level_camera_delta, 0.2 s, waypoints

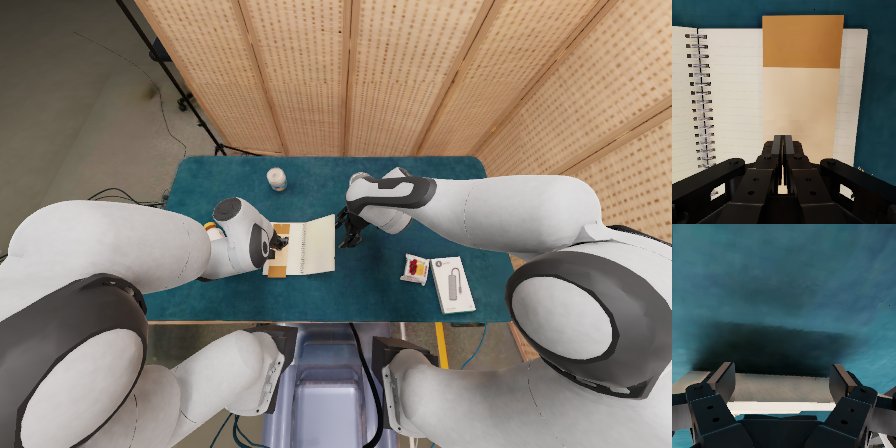R 13 762 257, -56 79 -26, 27 -12 -96, 70. L -212 788 224, 12 99 0, -99 12 -1, 1. Camera 846, 0 93 37, 100 0 0

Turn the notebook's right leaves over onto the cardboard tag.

R495494499500500499499 L502495506494502497499
